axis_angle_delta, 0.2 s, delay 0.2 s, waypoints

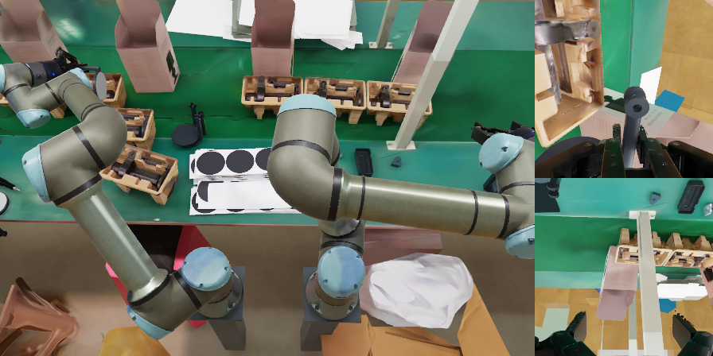R 305 -535 430, 85 2 -53, -2 100 0, 87. L 701 662 232, 74 -41 -54, 59 0 81, 18. Camera -337 -1 1218, 52 2 -85, 2 -100 -1

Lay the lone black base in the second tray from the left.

right position: 0.0 0.0 0.0; rotation: 0.53 -0.85 -0.05 0.1
left position: 6.7 0.2 -2.1; rotation: -0.23 0.97 0.00 5.4; gripper: 0.0
